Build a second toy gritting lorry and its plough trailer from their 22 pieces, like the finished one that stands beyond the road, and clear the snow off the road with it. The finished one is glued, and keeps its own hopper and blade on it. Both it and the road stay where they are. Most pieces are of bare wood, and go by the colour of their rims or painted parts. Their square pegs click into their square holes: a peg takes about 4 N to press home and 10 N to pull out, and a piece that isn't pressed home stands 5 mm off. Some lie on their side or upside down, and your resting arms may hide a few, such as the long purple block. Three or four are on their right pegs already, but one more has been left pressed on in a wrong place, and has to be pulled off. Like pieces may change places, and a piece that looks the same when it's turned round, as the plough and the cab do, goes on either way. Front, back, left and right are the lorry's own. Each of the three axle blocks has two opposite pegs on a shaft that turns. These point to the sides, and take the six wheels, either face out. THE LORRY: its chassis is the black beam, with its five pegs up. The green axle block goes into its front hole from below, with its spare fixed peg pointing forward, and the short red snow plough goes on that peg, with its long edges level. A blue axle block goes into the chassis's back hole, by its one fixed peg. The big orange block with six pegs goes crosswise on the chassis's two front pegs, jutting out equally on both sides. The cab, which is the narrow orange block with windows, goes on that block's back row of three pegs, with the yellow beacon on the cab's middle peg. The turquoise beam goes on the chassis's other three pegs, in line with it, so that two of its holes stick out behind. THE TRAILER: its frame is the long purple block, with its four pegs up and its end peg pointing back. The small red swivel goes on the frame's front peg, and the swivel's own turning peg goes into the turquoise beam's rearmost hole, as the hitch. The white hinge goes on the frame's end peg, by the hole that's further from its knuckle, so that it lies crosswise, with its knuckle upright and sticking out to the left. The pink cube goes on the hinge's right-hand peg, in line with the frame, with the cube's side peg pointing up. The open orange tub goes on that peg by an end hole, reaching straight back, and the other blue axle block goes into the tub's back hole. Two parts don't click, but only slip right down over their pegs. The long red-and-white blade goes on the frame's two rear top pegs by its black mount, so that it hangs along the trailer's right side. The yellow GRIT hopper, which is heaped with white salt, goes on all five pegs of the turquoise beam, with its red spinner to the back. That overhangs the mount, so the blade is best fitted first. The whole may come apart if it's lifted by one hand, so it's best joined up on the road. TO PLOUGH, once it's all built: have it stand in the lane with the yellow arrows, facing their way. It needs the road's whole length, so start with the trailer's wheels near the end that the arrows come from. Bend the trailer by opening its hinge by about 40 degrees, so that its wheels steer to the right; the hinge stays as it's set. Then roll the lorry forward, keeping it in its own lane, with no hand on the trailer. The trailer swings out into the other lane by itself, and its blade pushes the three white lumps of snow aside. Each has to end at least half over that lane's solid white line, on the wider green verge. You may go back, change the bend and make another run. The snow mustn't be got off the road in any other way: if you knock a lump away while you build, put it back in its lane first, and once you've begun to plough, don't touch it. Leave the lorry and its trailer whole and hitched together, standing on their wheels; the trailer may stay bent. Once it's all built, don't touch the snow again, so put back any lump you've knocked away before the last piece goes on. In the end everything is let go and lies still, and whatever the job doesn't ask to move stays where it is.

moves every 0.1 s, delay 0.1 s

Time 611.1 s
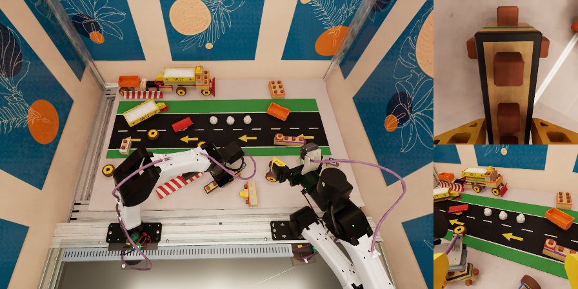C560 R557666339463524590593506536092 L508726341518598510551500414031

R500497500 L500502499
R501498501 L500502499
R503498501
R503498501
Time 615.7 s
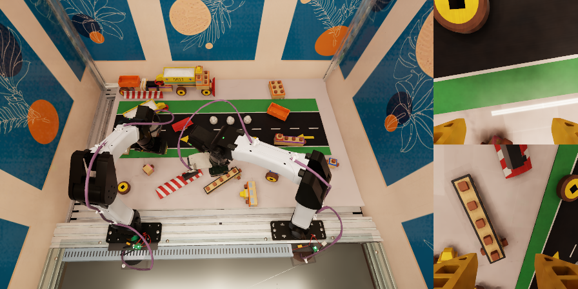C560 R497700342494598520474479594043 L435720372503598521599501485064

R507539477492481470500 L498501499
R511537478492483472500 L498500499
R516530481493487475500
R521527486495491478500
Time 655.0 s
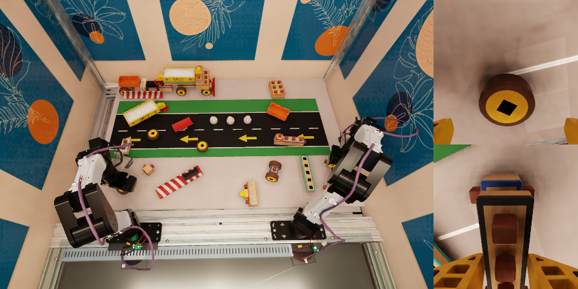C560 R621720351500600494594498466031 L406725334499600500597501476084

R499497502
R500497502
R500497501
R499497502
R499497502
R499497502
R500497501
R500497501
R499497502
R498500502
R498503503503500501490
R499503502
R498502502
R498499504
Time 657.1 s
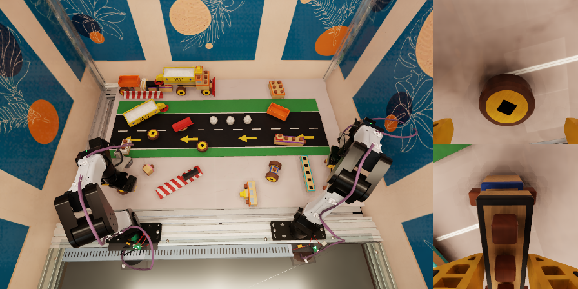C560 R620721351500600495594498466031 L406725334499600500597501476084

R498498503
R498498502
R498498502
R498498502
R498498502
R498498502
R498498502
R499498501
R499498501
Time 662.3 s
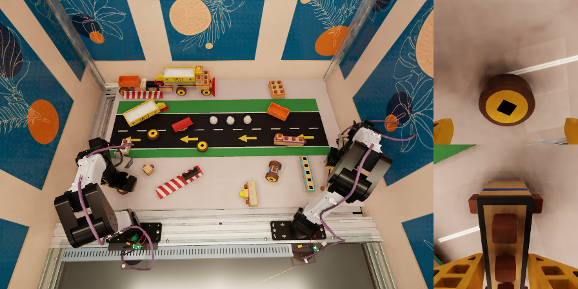C560 R620724351499600497594500467031 L406725334500600499597500476084

L498511501
L498511501
L498512501
L498512501
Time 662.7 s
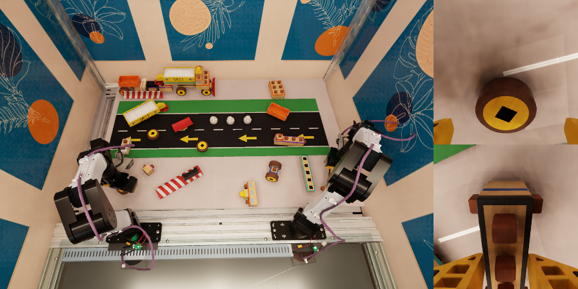C560 R620724351499600497594500467031 L406728333500600498597499476084

L498512501
L498510502
L498509502
L498509502
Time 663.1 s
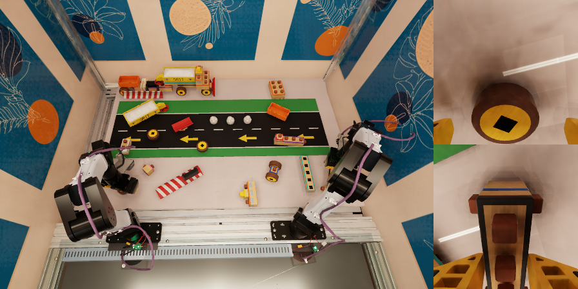C560 R620724351499600497594500467031 L406730333500600498597499476084

L499508501
L499506500
L498504501
L498504500
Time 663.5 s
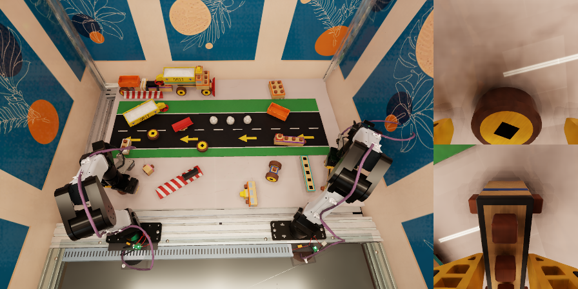C560 R620724351499600497594500466031 L406731334500600498597499476085

L499504500
L499504500
L499504500
L499504500
L499504500
L499504500
L499504500
L499504500
L499504499
L498502499
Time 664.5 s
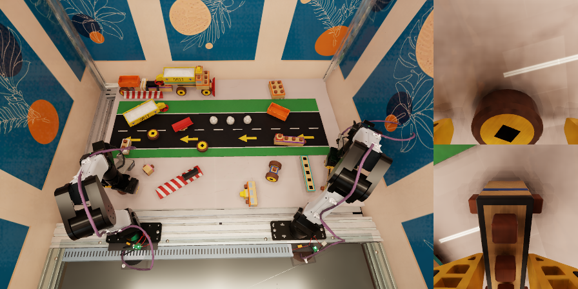C560 R620724351499600497594500466031 L406732334500600498597499476085

L498501500
hold
L499500500500500501460
L499500500499500501460
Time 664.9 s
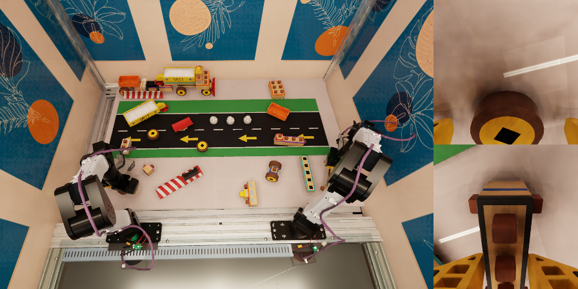C560 R620724351499600497594500466031 L406732334500600499597500476066

L499500500499500501460
L499500500500499501460
L498500500500499501460
L498500500500499501460
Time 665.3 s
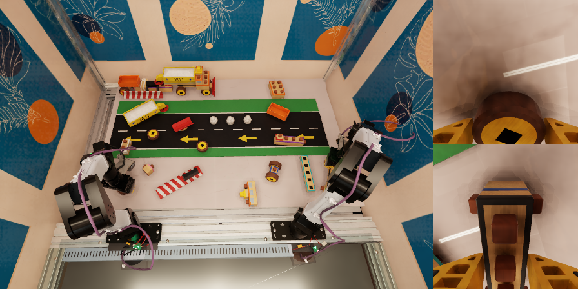C560 R620724351499600497594500466031 L406732334500600498597499476051

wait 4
R500491500 L499490500
R500481500 L499481500
R494469505503499499490 L504471508502497500490
R488456510505498499490 L509461516504495499490
R478452514510498500490 L517462524507492497490
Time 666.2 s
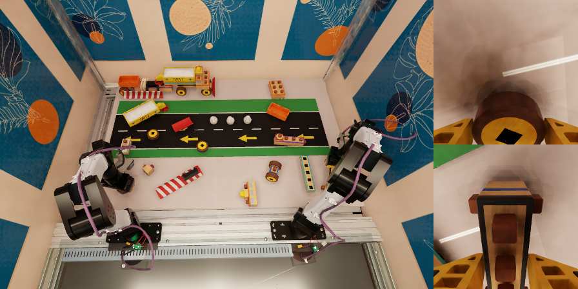C560 R620720353500600499594500467031 L406728336500600500598500478051

R469453516512498501490 L525467526508489495490
R464459515513498503490 L530473526508487492490
R459463514513498505490 L534473527508485490490
R458465514514498506490 L536472529508484488490
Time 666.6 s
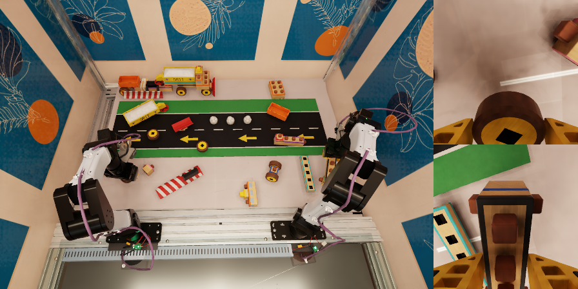C560 R612709358503599511596500472031 L413721345501600508599500487051

R456465513515498507490 L539472529508484487490
R467473509511499507490 L529478520505488489490
R465476506510498509490 L531480517504489488490
R462477504510498510490 L534479518503489487490
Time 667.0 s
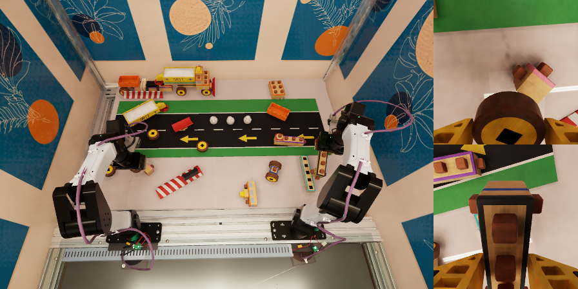C560 R603701362501597523597505475031 L421716352508599515600492499051

R454473505512496510490 L542475522504489485490
R463477503510497509490 L533478518504491487490
R462478501509497511490 L534478516503490487490
R459480500508496512490 L537476515502490486490
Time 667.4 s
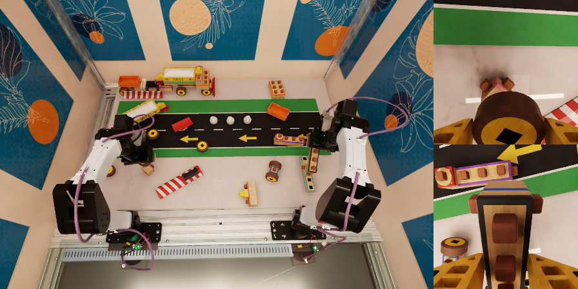C560 R593695363495594533597512480031 L431712356515597518598483507051

R451478499509494513490 L545472519503490484490
R460480498508495511490 L535476515502492486490
R461481497507495513490 L536476511501492486490
R459483496506495514490 L539475511500492485490
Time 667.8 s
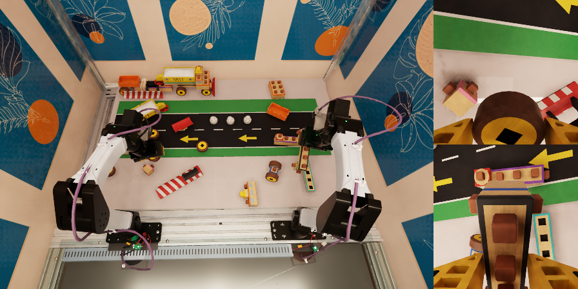C560 R582690363487591539597520487031 L441707359523595521595473515051

R450482494506493516490 L547470512501492483490
R460483495505494513490 L536474510501493486490
R460483494504494514490 L537474508500493485490
R458485493503494516490 L540472508499493485490
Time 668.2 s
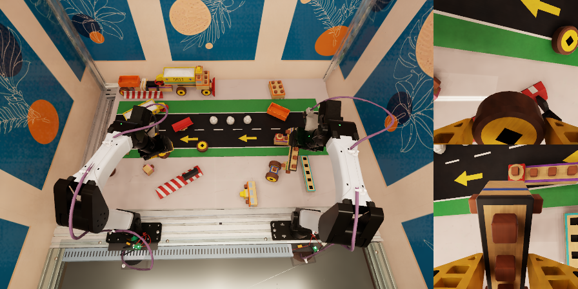C560 R571688362476588540596529494031 L451703360531593521591464522051

R450485491502491518490 L548468508499493483490
R461485493502493515490 L538472507500495485490
R461486492501493515490 L537472504499495485490
R459488490499493516490 L540471503498495484490
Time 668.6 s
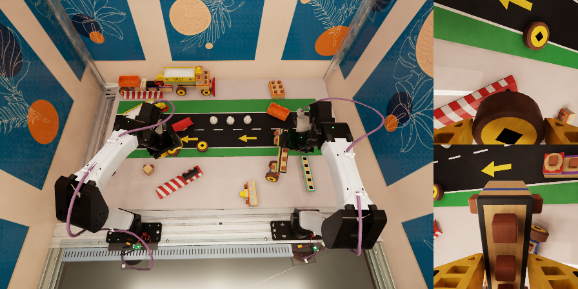C560 R560687359465586537592538500031 L461698360539590520585456530051

R452488487498491517490 L549466502497495482490
R463488491499493515490 L539470503499496485490
R464489491498494515490 L539469501498496485490
R463490489496494515490 L541468498496496484490
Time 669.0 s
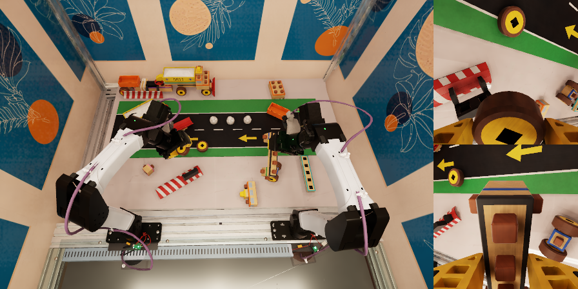C560 R550687356454584530588547504031 L471693358547587517579450536051

R456492486494491516490 L548464496495497482490
R465491490496493514490 L538469498497498485490
R467494489494494514490 L537468496496497485490
R465497487491493513490 L539466493494497485490
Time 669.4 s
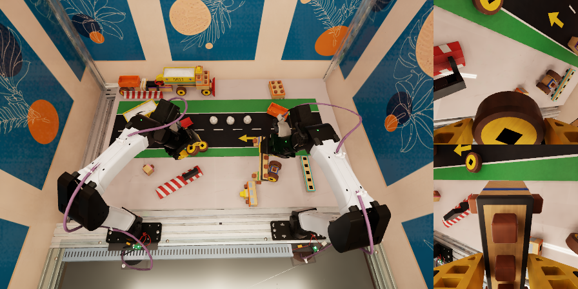C560 R541687352446581522584554507031 L481688356555583513572446543051

R460499484489492514490 L545463489494498483490
R459500482487491514490 L545464487493499483490
R462501482486492513490 L540467488493499485490
R466499484487493512490 L535468491494499486490
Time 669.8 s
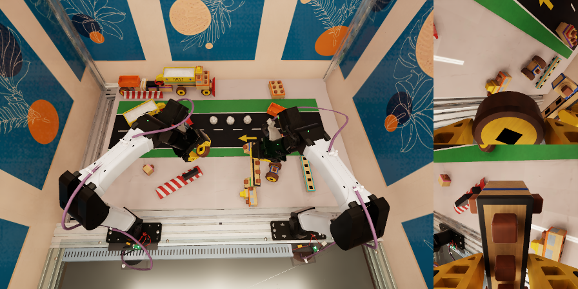C560 R531689346439579508579561507031 L492683350562578507566444550051

R469497486488494511490 L531475495496499488490
R473496487490495510490 L527482498498500489490
R476495489491496509490 L525485500500501491490
R480495490492496508490 L523487501501502491490
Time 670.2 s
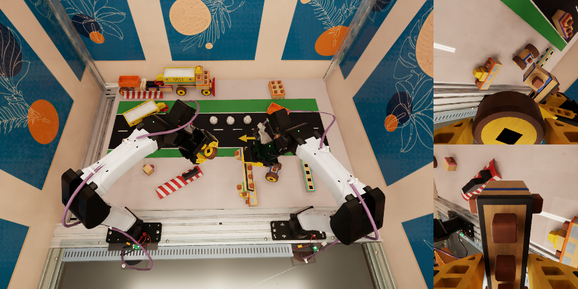C560 R525690342436576498576564505031 L497681348565576504562444555051

R484494493494497507490 L518486501502502492490
R485492496495498507490 L516488502503502493490
R485489497496498507490 L516490502503502493490
R484487498497498507490 L517493502503503494490
